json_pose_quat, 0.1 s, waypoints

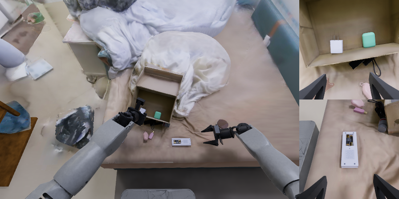R 445 -272 107, 0 84 -54, 100 0 1, 64. L 559 113 189, 56 -28 -78, -47 -88 -2, 59. Base. Camera 161 61 976, 54 -1 -84, 0 -100 0
{"right": {"position": [0.445, -0.272, 0.107], "rotation": [0.338, -0.617, -0.622, -0.343], "gripper": 0.064}, "left": {"position": [0.559, 0.113, 0.189], "rotation": [0.073, 0.915, -0.230, 0.322], "gripper": 0.059}, "base": [0.000, 0.000, 0.000]}

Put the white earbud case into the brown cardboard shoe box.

{"right": {"rotation": [0.341, -0.614, -0.623, -0.343], "gripper": 0.065}, "left": {"position": [0.552, 0.111, 0.195], "rotation": [0.078, 0.915, -0.232, 0.320], "gripper": 0.060}, "base": [0.000, 0.000, 0.001]}
